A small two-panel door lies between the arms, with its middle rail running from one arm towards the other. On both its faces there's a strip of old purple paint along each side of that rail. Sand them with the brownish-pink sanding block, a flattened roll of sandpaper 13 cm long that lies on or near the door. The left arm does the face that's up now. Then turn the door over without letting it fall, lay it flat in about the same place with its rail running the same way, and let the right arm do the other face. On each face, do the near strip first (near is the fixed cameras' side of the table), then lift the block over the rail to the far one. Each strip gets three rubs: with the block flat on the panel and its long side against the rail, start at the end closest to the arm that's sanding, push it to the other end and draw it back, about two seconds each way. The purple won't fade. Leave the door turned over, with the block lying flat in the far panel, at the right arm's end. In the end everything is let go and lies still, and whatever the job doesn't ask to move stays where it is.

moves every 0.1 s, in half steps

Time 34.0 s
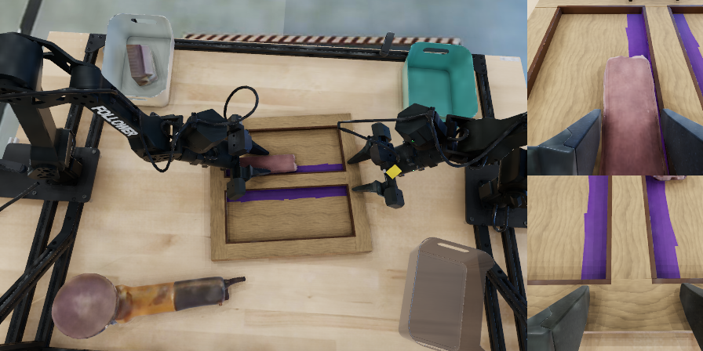C568 R550690323429570496494500600056 L506688331584553506507500400038

L535498502
L535498502
L535496502
L534498503501500503490
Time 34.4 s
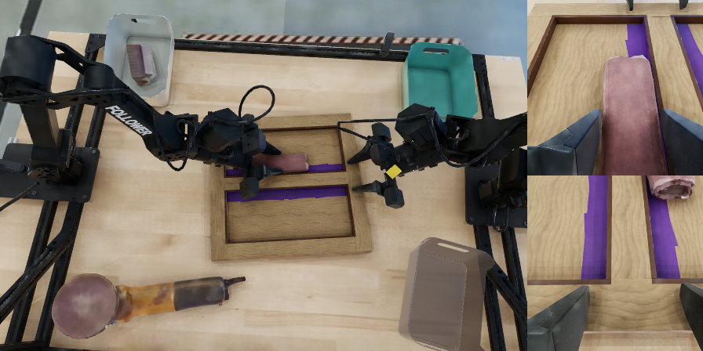C568 R550690323429570496494500600056 L513688331584554505507500400038

L534498503
R502504501 L534496503
L535496502
L537496502
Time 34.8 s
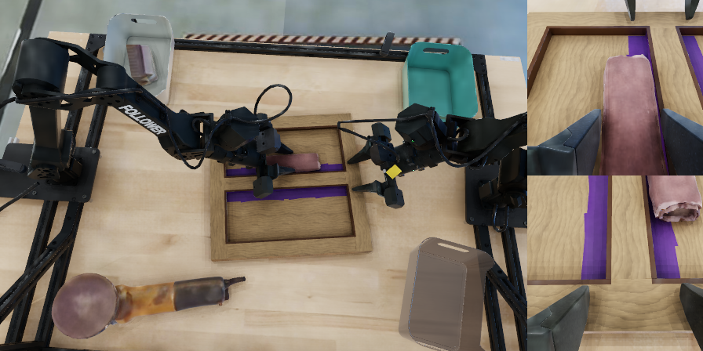C568 R550690323429570496494500600056 L519688331583555505507500400038

L535498502
L535498502
L537496502499500502490
L535496502
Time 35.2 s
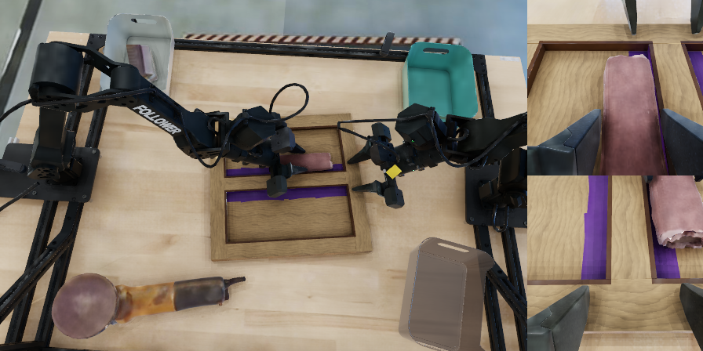C568 R550690323429570496494500600056 L526688332583556505507500400038

L534496503
L529496501
L524496501
L506498501
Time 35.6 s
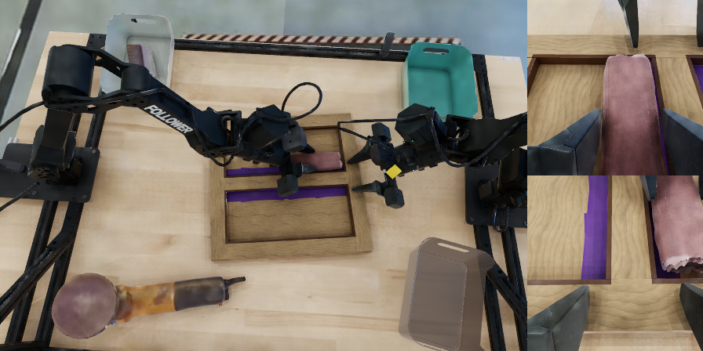C568 R550690323429570496494500600056 L531688332583556505507499400038

L491500500502500501490
L478498500
L471498499
L467502499
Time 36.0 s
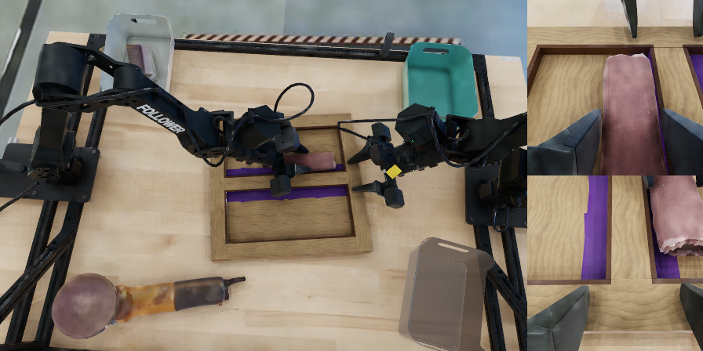C568 R550690323429570496494500600056 L526688332582556505506500400038

L468500497
L468498497
L468502497
L470500498499500502490
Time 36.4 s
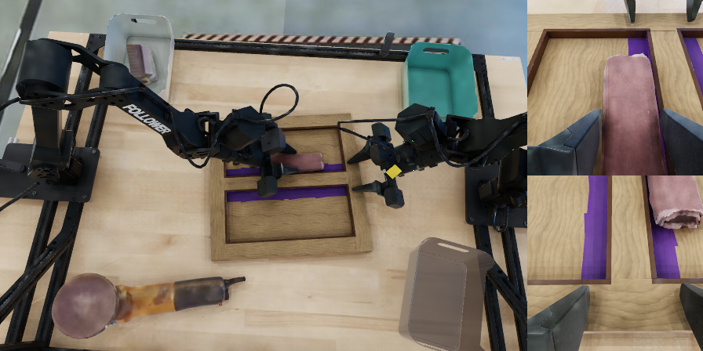C568 R550690323429570496494500600056 L520688331582556505506500400038

L468500497
L467500499
L465502498
L467500499
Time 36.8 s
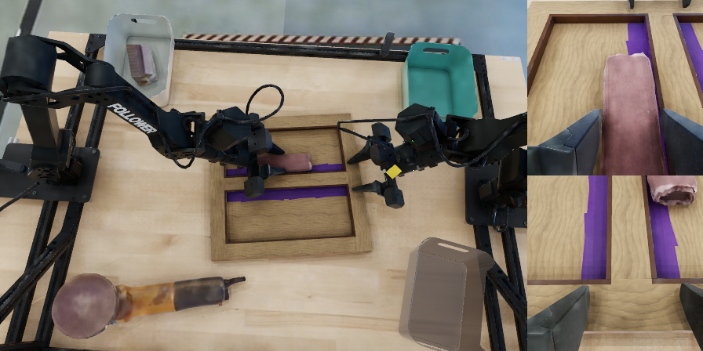C568 R550690323429570496494500600056 L513688331582557505506500400038

L468502497
L467500499
L467500499
L467500499
